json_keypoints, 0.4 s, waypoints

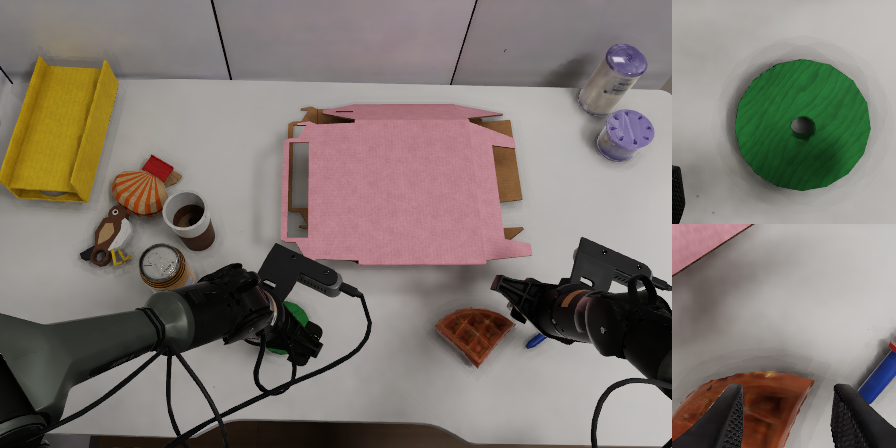R 229 -263 92, 32 10 -94, -37 -90 -22, 37. L 210 86 69, 15 -7 -99, -48 -88 -1, 95. Camera 10 5 863, 40 -1 -91, 0 -100 1
{"right": {"points": [190.1, -274.7, 205.3, 239.6, -237.3, 98.7, 218.5, -288.7, 86.1]}, "left": {"points": [191.8, 94.4, 187.7, 182.5, 35.2, 68.8, 237.5, 136.5, 69.9]}}

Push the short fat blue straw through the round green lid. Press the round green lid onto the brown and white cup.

{"right": {"points": [218.1, -309.4, 193.0, 251.8, -283.4, 77.4, 215.2, -324.8, 70.8]}, "left": {"points": [192.7, 92.9, 186.3, 183.3, 32.9, 67.8, 238.9, 134.3, 68.4]}}
